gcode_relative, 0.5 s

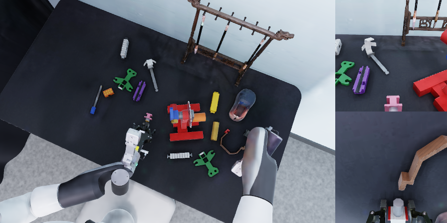R 608 -337 16, 27 -4 -96, 12 99 0, 34. L 437 67 59, 87 16 -46, 18 -98 0, 8. Camera 321 -96 1029, 21 11 -97, 48 -88 0

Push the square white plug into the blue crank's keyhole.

T1 G91 G1 X-0.1 Y0.7 Z-0.5 A0.3 B0.1 C-0.1 S0.0
T2 G91 G1 X0.0 Y0.0 Z0.0 A0.0 B0.0 C0.0 S0.0
